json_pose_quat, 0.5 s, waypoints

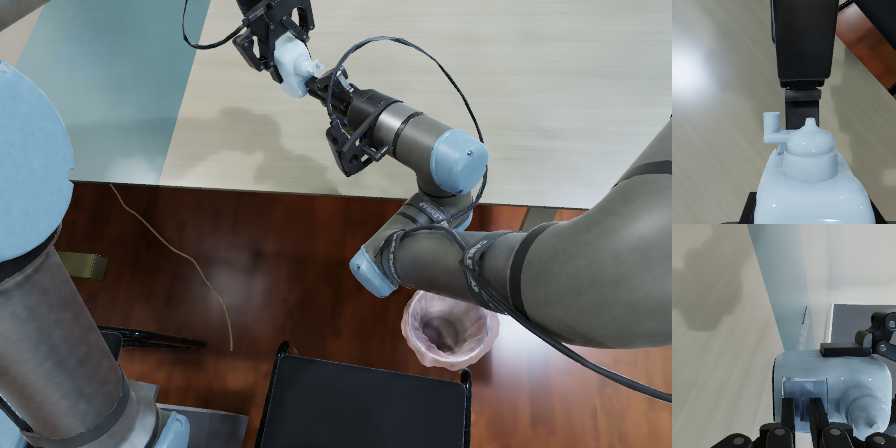R 579 178 138, 54 80 -26, 15 21 97, 14. L 608 224 150, -15 -21 -97, -82 57 0, 60. Camera 76 0 765, 38 14 -91, 18 -98 -8
{"right": {"position": [0.579, 0.178, 0.138], "rotation": [0.177, 0.234, 0.759, 0.581], "gripper": 0.014}, "left": {"position": [0.608, 0.224, 0.150], "rotation": [0.116, 0.461, -0.878, 0.061], "gripper": 0.060}}

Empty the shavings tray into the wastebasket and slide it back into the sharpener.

{"right": {"position": [0.577, 0.174, 0.139], "rotation": [0.177, 0.234, 0.759, 0.582], "gripper": 0.000}, "left": {"position": [0.608, 0.223, 0.150], "gripper": 0.021}}
